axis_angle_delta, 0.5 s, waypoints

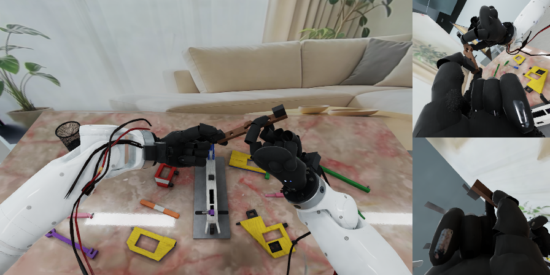R 439 -133 370, 94 35 6, 23 -50 -83, 8, tips 9 -147 182, 14 -152 176, -26 -133 97, -14 -131 88, 7 -125 77. L 427 -43 330, -11 -88 46, 24 -47 -85, 43, tips -53 124 194, -41 164 189, -41 124 94, -31 126 85, -12 122 85. Camera 96 -12 689, 68 -1 -73, 0 -100 1

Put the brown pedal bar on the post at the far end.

right position: 0.0 0.0 0.0; rotation: -0.25 -0.63 -0.74 0.4; gripper: 0.0; thumb: 0.0 0.0 0.0; index: 0.0 0.0 0.0
left position: 0.5 -0.2 0.3; rotation: 0.41 -0.39 -0.83 0.4; gripper: 2.6; thumb: 0.6 0.5 -0.1; index: 0.3 -0.6 -0.2
